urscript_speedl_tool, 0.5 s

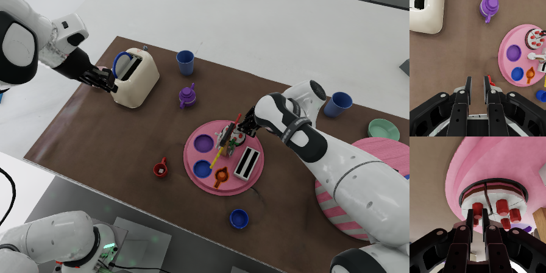R 141 793 423, -48 87 13, -24 0 -97, 14. L -276 514 404, 29 94 16, 93 -24 -28, 21. Camera 859, -1 90 43, 100 1 0

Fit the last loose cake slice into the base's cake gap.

speedl(in_tool([0.001, -0.001, -0.001, -0.01, -0.01, 0.00]), a=5) # right
rq_move(172) # right
speedl(in_tool([0.000, 0.000, 0.000, 0.00, 0.00, 0.00]), a=5) # left
rq_move(196) # left
